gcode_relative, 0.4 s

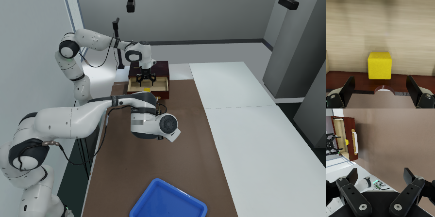R 534 -121 337, -11 71 -70, 3 -70 -71, 88. L 474 444 204, 0 -1 -100, 100 3 0, 87. Camera 518 -905 1111, 5 76 -65, 100 -6 0

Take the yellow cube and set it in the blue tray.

T1 G91 G1 X0.0 Y0.3 Z0.4
T2 G91 G1 X0.0 Y0.0 Z-0.1 A0.0 B0.0 C0.0 S87.3
